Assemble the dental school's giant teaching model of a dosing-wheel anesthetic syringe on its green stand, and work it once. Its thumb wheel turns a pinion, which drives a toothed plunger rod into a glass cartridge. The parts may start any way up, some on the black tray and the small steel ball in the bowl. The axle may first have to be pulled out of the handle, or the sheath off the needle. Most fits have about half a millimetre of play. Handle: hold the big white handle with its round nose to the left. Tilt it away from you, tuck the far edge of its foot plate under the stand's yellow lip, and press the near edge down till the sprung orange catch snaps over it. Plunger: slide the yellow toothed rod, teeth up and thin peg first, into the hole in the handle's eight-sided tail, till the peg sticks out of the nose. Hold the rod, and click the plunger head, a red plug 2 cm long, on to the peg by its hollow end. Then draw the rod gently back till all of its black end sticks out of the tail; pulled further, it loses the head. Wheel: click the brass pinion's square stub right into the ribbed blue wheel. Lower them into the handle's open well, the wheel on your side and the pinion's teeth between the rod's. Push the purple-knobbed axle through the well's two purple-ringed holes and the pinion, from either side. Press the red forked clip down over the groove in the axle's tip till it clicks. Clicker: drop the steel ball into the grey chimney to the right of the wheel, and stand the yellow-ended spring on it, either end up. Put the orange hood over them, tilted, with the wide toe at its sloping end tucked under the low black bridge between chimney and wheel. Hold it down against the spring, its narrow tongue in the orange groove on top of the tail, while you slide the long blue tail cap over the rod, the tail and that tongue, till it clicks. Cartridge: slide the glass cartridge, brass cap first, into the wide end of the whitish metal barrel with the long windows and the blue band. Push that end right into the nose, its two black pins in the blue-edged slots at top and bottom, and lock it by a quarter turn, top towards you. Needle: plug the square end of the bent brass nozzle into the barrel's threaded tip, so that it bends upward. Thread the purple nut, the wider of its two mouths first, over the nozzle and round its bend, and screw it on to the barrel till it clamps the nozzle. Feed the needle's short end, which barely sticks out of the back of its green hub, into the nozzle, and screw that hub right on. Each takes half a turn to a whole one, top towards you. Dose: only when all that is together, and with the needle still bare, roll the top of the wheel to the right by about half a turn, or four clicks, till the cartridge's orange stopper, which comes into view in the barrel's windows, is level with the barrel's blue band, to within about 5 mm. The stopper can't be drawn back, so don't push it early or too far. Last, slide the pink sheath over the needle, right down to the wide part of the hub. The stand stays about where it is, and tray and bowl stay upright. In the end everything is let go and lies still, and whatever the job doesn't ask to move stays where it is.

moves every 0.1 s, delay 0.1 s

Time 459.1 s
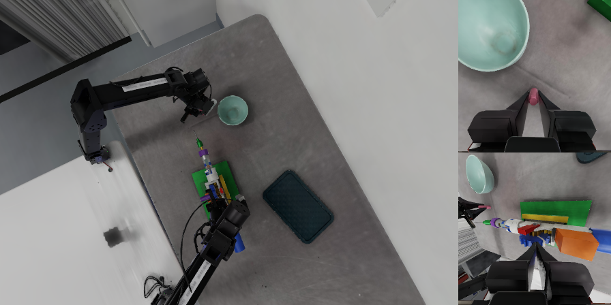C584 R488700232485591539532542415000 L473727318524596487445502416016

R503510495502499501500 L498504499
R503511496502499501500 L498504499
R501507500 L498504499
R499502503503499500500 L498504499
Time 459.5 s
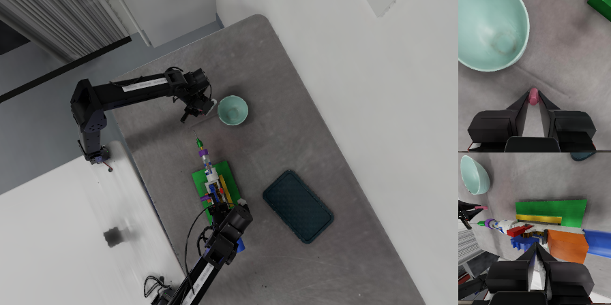C584 R489703229485591539530542415000 L473727318524596487445502416016

R500496500503498499500 L498503499
R502493495 L498503499
R502483495 L498503499
R499474497 L498503499
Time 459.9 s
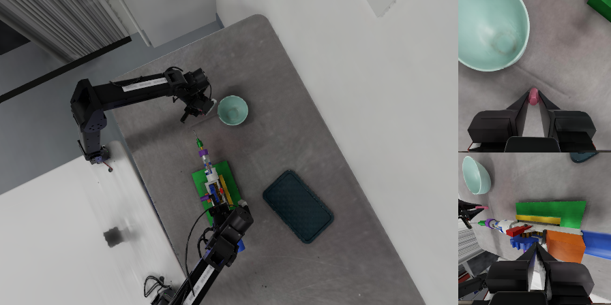C584 R490703228485590540531543415000 L473727318524596486446502416016

R493471510494499498500 L498503499
R488474520488500496500 L498503499
R488486516488500497500 L499503499
R491496511490501498500 L499503499
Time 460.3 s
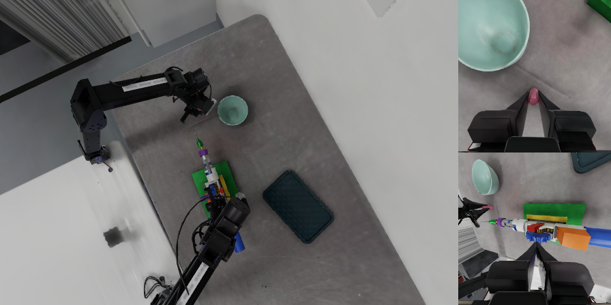C584 R488692234488593534534536413000 L473727318524596486446502416016

R493498512493502498500 L498503499
R492499515495501498500 L498503499
R493499513496500499500 L499503499
R496500508496501499500 L499503499
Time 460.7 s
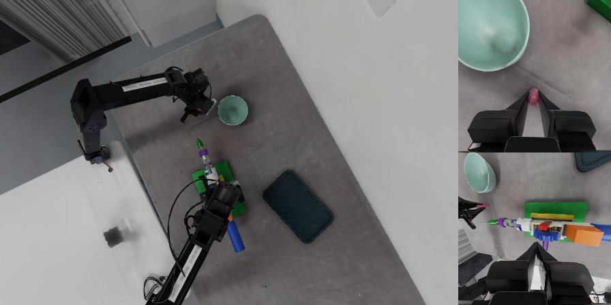C584 R485691239491596526535527410000 L473727318524596486446502416016

R496502506497501499500 L498503499
R496502506 L498503499
R497502507498500500500 L499503499
R498501507 L499503499
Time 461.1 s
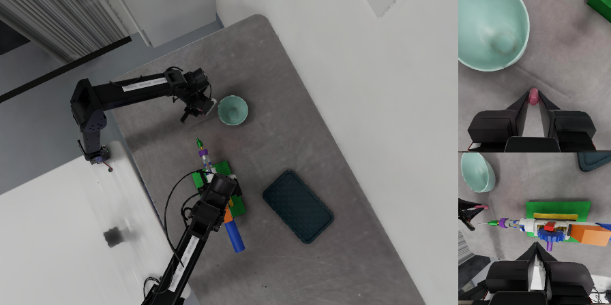C584 R484692242492597523534524409000 L473727318524596486446502416016

R497502506497500499500 L499503499
R497502505 L498503499
R498502502 L498503499
L499503499
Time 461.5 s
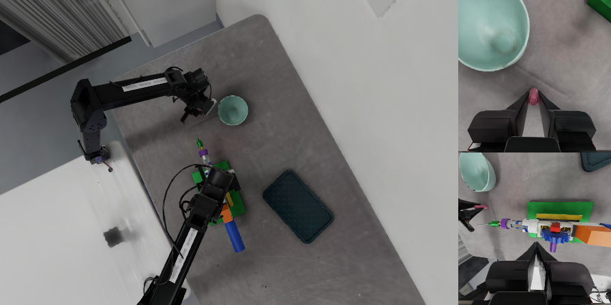C584 R483692245493598520535522409000 L473727318524596486446502416016

L499503499
L498503499
L498503499
L499503499
L499503499
L498503499
L498497499498499501490
L497490498497498501490
L497483497495497500490
L499477497494496499490
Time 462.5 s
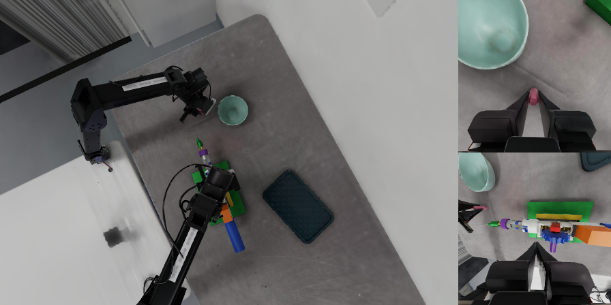C584 R483693245493598520535521409000 L472727317522596484446499416016

L499476496490492497490
L498479495486489497490
L497482493483487497490
L498482493482487498490
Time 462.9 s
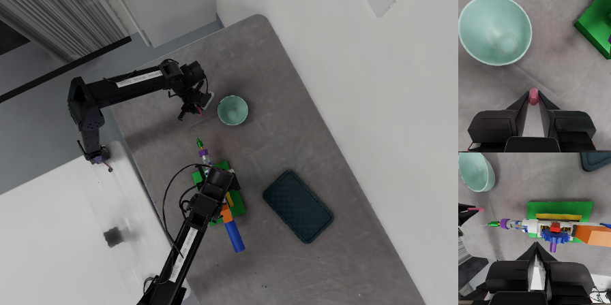C584 R483693245493598520535521409000 L471721316526593474456488411016

L498482493481487498490
L498482492481487497490
L497484492481487498490
L496484492481487498490
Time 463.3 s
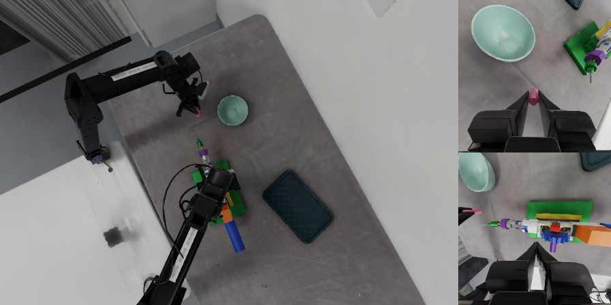C584 R483693245493598520535521409000 L469716314533585459471468410016

L497482492481487498490
L497482492481488498490
L497482493482488498490
L496482492481488498490
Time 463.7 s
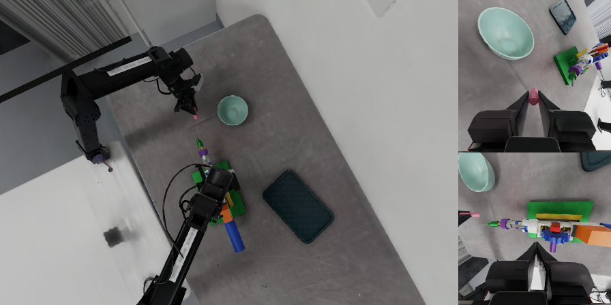C584 R483693245493598520535521409000 L468712312542574446485447416016

L496482492481488498490
L497482493481489498490
L498482493481490498490
L497481493480490498490
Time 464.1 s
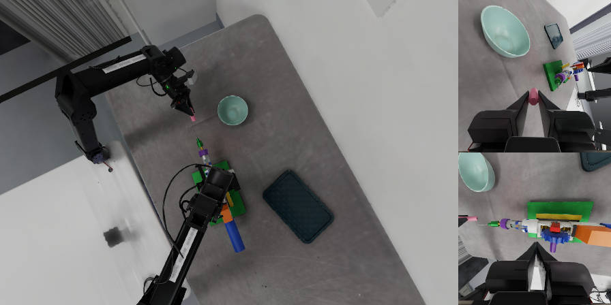C584 R483693245493598520535521409000 L466708309551559437497429430016

L497481492479492498490
L497481491479493498490
L499486489485496499490
L501492489490498499490
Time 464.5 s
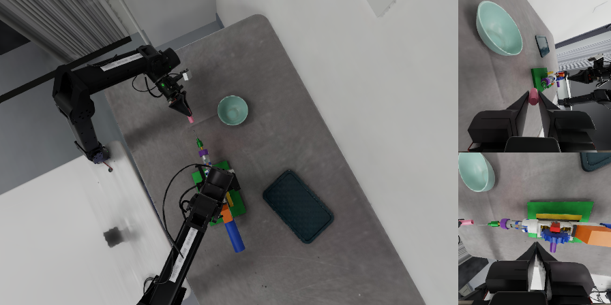C584 R483693245493598520535521409000 L465703307558542430502414449016

L502495490494499499490
L503494491496499499490
L503493491497499498490
L503493491497499498490
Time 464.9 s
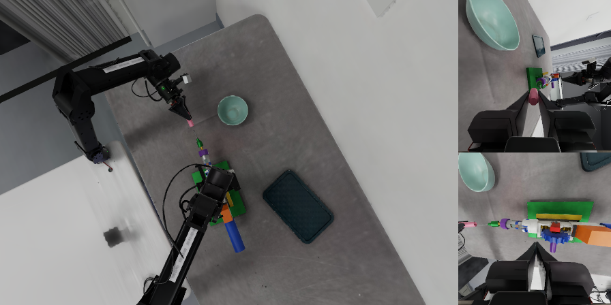C584 R483693245493598520535521409000 L465703303559537428505410457016

L503494492497499498490
L502494496
L502493498
L501494499
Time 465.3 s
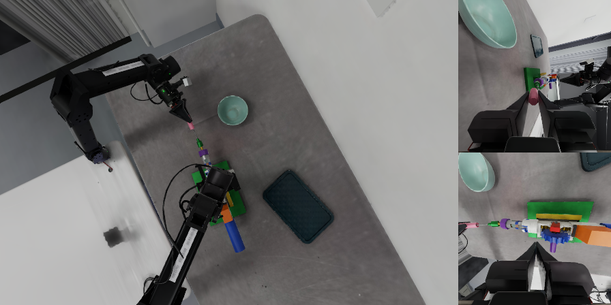C584 R483693245493598520535521409000 L465703301560535428505408460016

L501494499
L501494499
L501494500
L501494499
L501494499
L501494500
L501494499
L501494499
L501494500
L501494500
L501494499
L501494500
L501494500
L501494500
L501494499
L501494499
L501494500
L501494500
L501494500
L501494499
L501494499
L501495500
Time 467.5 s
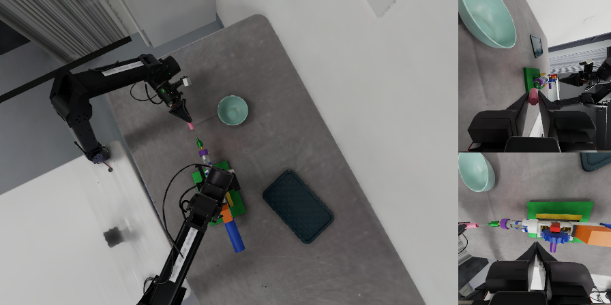C584 R483693245493598520535521409000 L465702301560534428505408460016

L501496500
L501496500
L502493499
L503490499
L502490498
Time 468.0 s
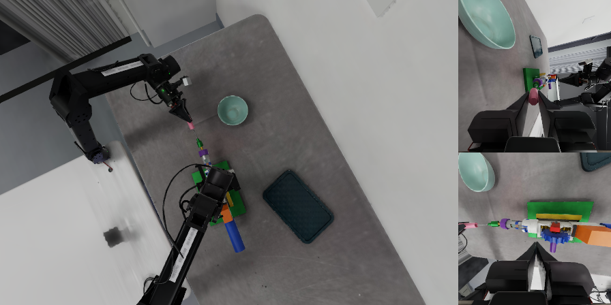C584 R483693245493598520535521409000 L465701301560534428504408460016

L501493498
L501496499
L501497499
L501497498
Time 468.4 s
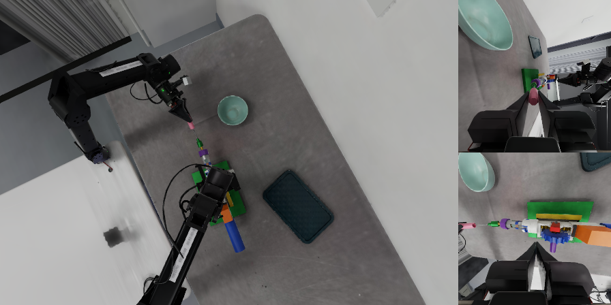C584 R483693245493598520535521409000 L466700300560534428504408460016

L502498497
L502499496
L502500495
L503500495
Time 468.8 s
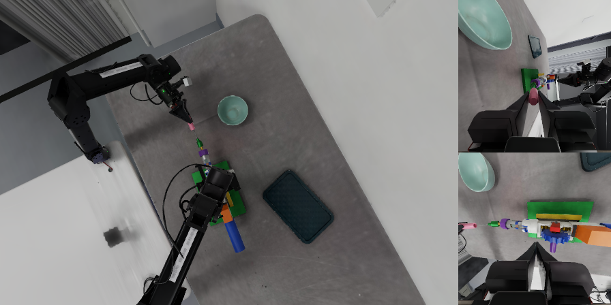C584 R483693245493598520535521409000 L466700299560534428504408460016

L503501494
L503501493
L503500495
L504500495
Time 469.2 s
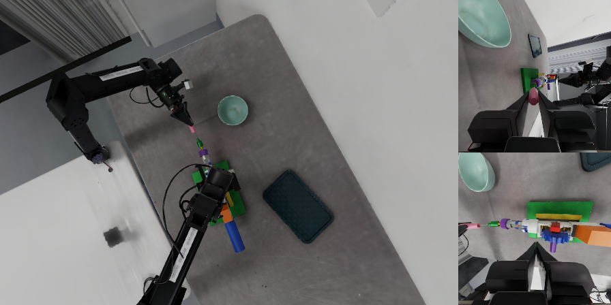C584 R483693245493598520535521409000 L467701297560534428504408460016

L504501494
L503501494
L503501495
L503501494
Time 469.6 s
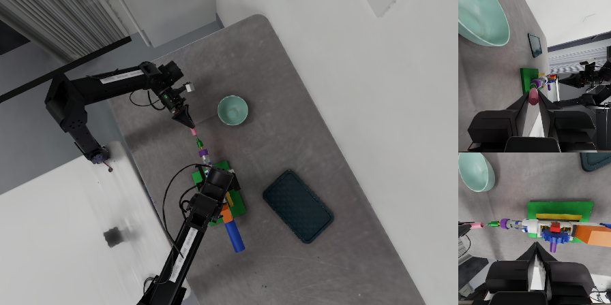C584 R483693245493598520535521409000 L468702295560534428504408461016

L503501495
L503500496
L503501496
L502500497
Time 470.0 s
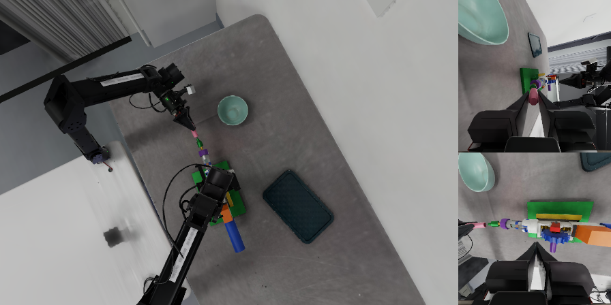C584 R483693245493598520535521409000 L469703293560534427504408461016

L502499499
hold
hold
L501500499
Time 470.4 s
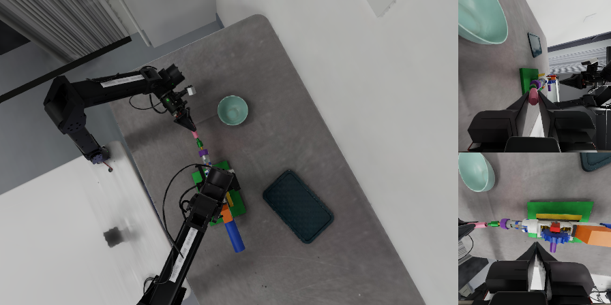C584 R483693245493598520535521409000 L469703293560534427504408461016

L501502499
L501503498
L502502497
L502501497
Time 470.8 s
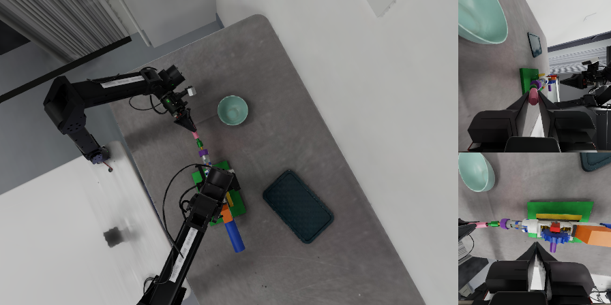C584 R483693245493598520535521409000 L469704292560533427504408461016

L502501498
L501502498
L502502497
L502501497
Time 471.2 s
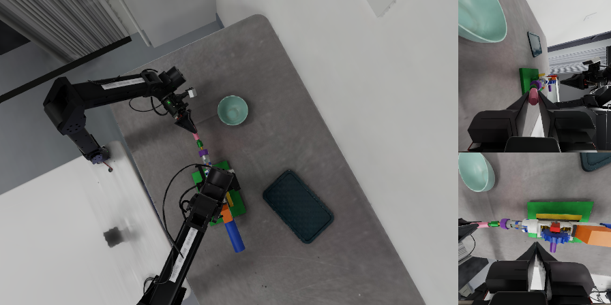C584 R483693245493598520535521409000 L470704291560533427504408461016

L502501497
L502501496
L502501497
L502501497
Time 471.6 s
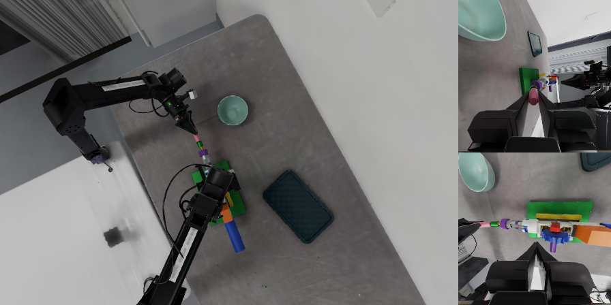C584 R483693245493598520535521409000 L470705290560534427504408461016

L502501498
L501500498
L501500498
L501500498
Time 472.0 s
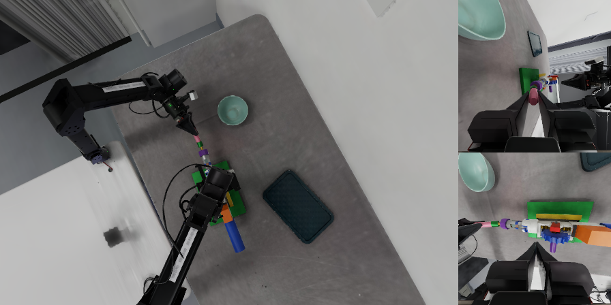C584 R483693245493598520535521409000 L471705289560534428504408461016

L500501497
L500501497
L501500498
L501500498
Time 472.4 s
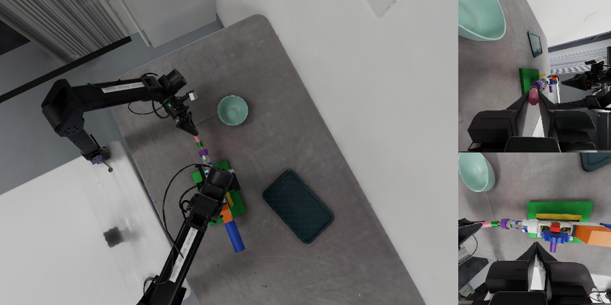C584 R483693245493598520535521409000 L471705289561534428504408460016

L500500497
L500500497
L501500498
L501500497
L500501497
L500500498
L501500497
L501500497
L500501498
L500501498
L501500497
L500500497
L500500498
L501500498
L500501497
L500500497
L501500498
L501501498
L500500497
L500500497
L501500498
L501501498
L500500497
L500500497
L501499499500501499520
L501498500501500498520
R499496499502500501514 L499496503501500498520
R498493498504500502510 L498495507501500499506
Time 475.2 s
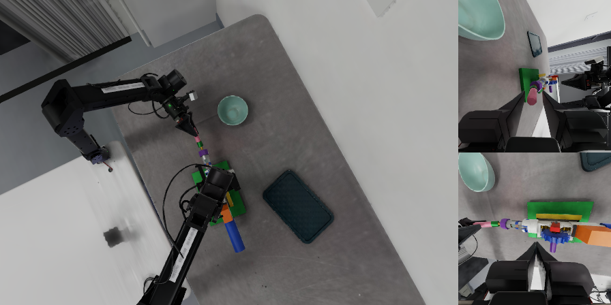C584 R483693244493598520535521409002 L471705289561533428504408460034

R495488497507500503522 L495492514501500499509
R494484496509500503515 L492491520500500499507
R493482496510499503524 L488489523500501500512
R493482497511499504516 L487488523500501500509
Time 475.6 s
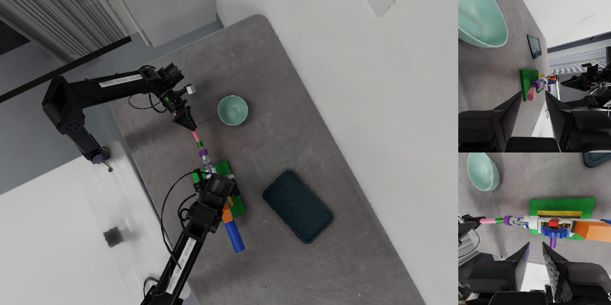C584 R481689242490596527533529410027 L469702295561533428503408460046

R495488499508499503509 L491492513500501500505
R496490500506499502517 L492492510500501500509
R496492500505499501516 L494490510500501500509
R496491499505499501509 L493489512500500500505
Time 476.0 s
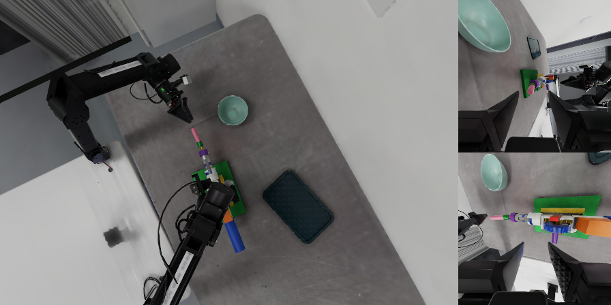C584 R480686241487593534532536413050 L466698301561533428503409460058

R497492500505499501500 L494492509
R498494500504499501506 L496493505
R499495500503499501506 L497494504
R498495500503499501500 L497495504
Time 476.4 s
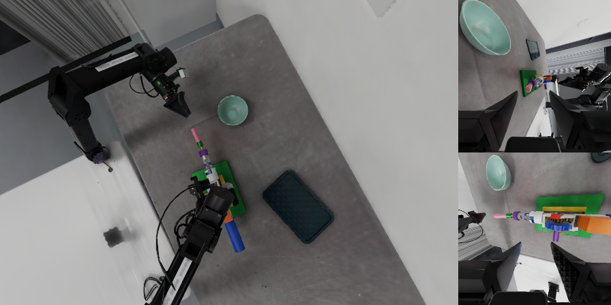C584 R479684241486592537532540414058 L464694305561533428502408460060

R498495500503499500500 L497495504
R498495501503499500500 L497495504
R498495501503499500500 L497495503
R498496501 L498498502
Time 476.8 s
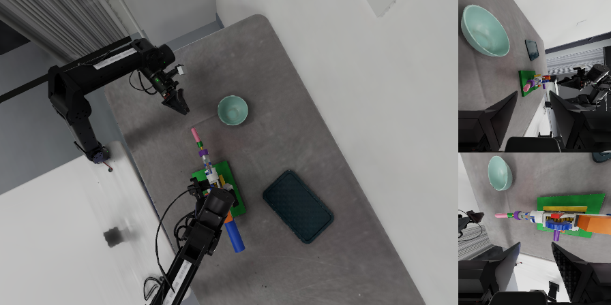C584 R479683240485591539531541415060 L464691306562533428502408460060

R499496501
R499496501 L499502501
R499496501 L499501501
R499497501
R499496501 L499502501
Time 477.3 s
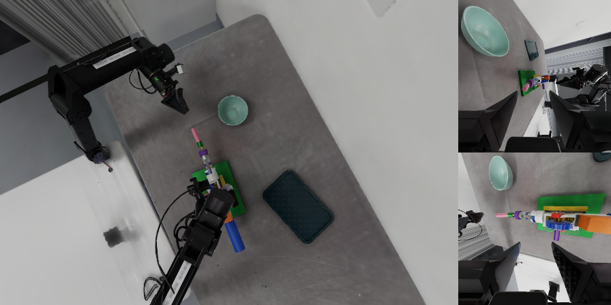C584 R479683240485591539531542415060 L464691306561533428502408460060

R500497501 L499502501
R500497500 L499502501
R499497500 L499502501
R499498501 L499502501
R499498501 L499502501
R499498501
R499498501
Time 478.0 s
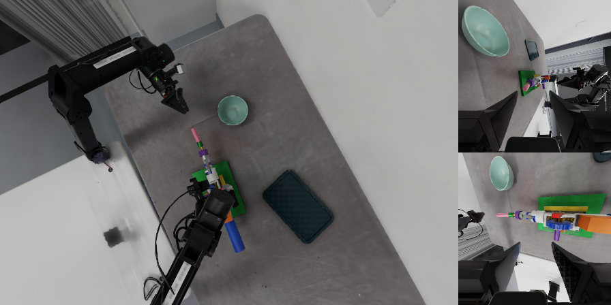C584 R479683240485591540532542415060 L464691306561533428502408460060

R499498501
R499498501
R499498501
hold
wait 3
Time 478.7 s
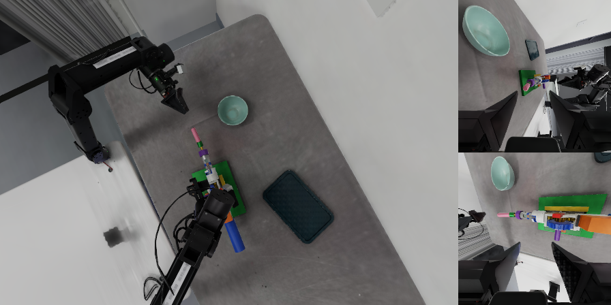C584 R479682241485590540532543416060 L463691306561533428503408460060

hold
hold
hold
hold
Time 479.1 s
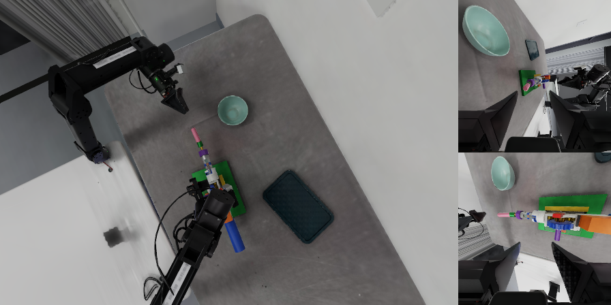C584 R479682241485590540532543416060 L463691306561533428503408460060

hold
hold
hold
hold
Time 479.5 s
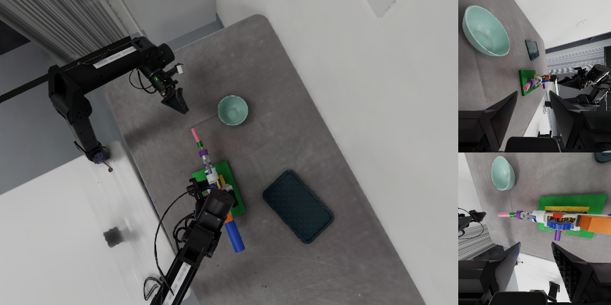C584 R479682241485590540532543416060 L463691306561533428503408460060

hold
hold
hold
hold
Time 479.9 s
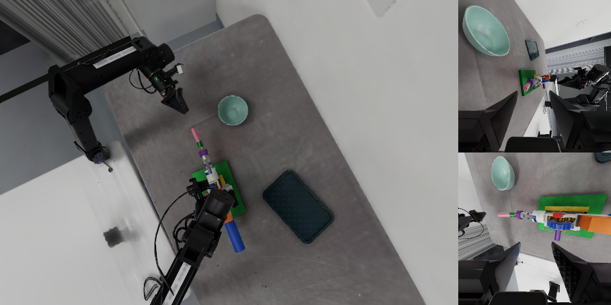C584 R479682241485590540532543416060 L463691306561533428503408460060

done
